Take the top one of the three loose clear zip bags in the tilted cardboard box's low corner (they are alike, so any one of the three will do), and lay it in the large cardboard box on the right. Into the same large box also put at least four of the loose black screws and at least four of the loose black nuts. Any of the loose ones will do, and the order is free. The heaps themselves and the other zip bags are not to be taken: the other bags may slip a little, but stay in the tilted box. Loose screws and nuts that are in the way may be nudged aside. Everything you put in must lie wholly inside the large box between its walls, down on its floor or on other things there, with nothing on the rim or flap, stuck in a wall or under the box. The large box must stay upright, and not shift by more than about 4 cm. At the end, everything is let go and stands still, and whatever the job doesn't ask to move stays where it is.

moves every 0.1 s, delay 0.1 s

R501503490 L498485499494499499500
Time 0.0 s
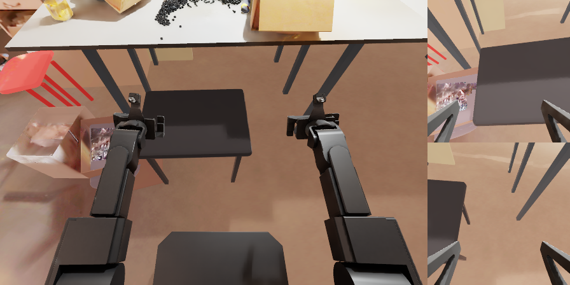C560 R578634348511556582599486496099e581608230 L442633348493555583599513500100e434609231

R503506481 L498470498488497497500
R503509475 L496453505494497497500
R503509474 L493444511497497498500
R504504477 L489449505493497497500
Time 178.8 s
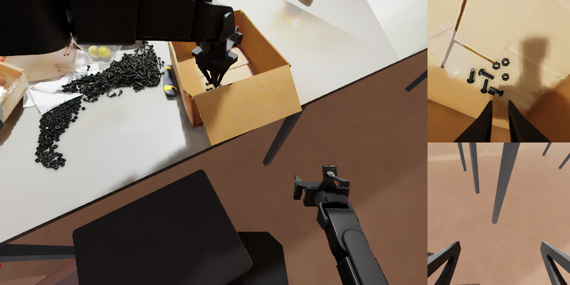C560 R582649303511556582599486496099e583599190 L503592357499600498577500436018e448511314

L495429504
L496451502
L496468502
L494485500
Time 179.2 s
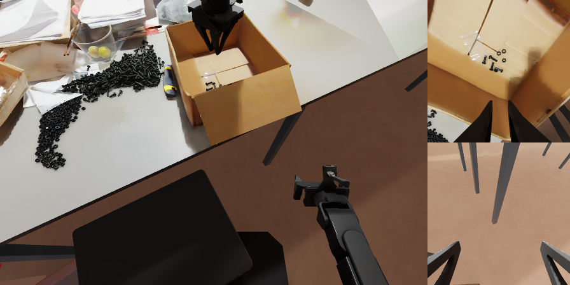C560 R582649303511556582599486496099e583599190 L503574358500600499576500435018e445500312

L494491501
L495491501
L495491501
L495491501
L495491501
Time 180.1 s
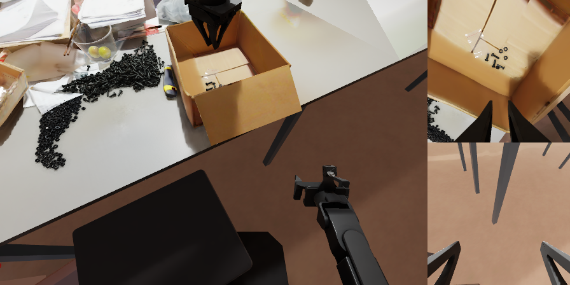C560 R582649303511556582599486496099e583599190 L502571358500600500576500436018e444497312

hold
hold
hold
hold
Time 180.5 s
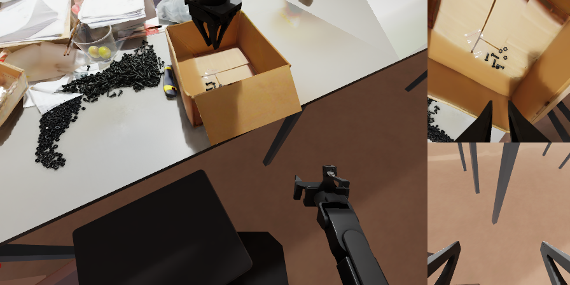C560 R582649303511556582599486496099e583599190 L502571358500600500576500435018e444497312

hold
hold
hold
hold
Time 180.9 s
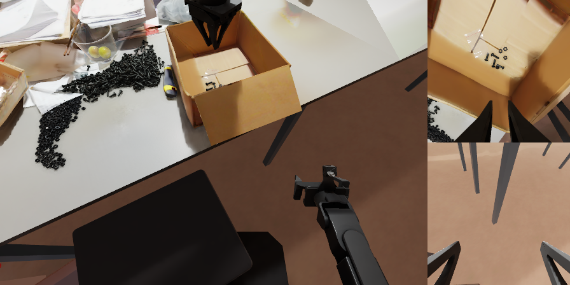C560 R582649303511556582599486496099e583599190 L502571358500600500576500435018e444497312

hold
hold
hold
hold
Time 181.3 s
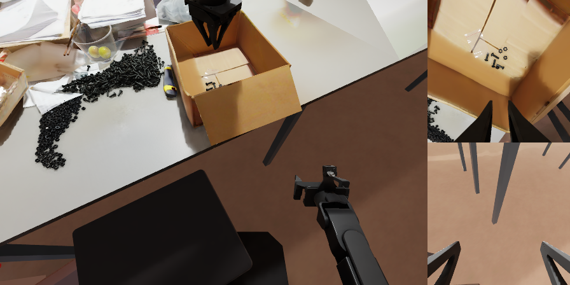C560 R582649303511556582599486496099e583599190 L502571358500600500576500435018e444497312

done
